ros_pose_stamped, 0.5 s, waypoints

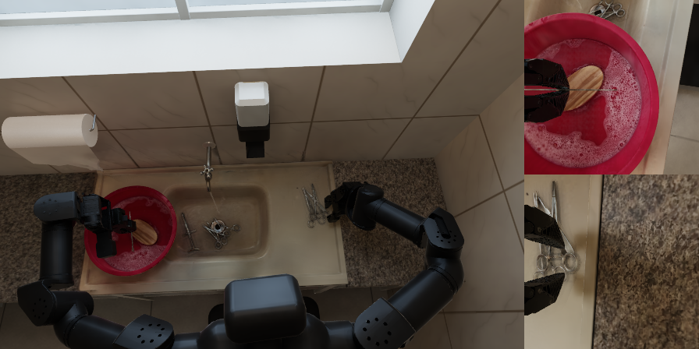R 430 -281 34, 0 21 -98, -100 -3 0, 37. L 393 447 143, 1 -8 -100, -16 98 -8, 2. Camera 70 -10 1346, 38 -2 -92, -8 -100 -1
right_pose: {position: {x: 0.4295, y: -0.2810, z: 0.0338}, orientation: {x: -0.714, y: 0.693, z: 0.075, w: 0.074}}
right_gripper: {position: 0.0367}
left_pose: {position: {x: 0.3931, y: 0.4467, z: 0.1429}, orientation: {x: -0.081, y: 0.996, z: -0.038, w: 0.003}}
left_gripper: {position: 0.0017}

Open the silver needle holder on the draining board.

right_pose: {position: {x: 0.4292, y: -0.2824, z: 0.0319}, orientation: {x: -0.714, y: 0.693, z: 0.073, w: 0.073}}
right_gripper: {position: 0.0377}
left_pose: {position: {x: 0.4051, y: 0.5372, z: 0.1174}, orientation: {x: -0.088, y: 0.996, z: 0.000, w: 0.003}}
left_gripper: {position: 0.0000}
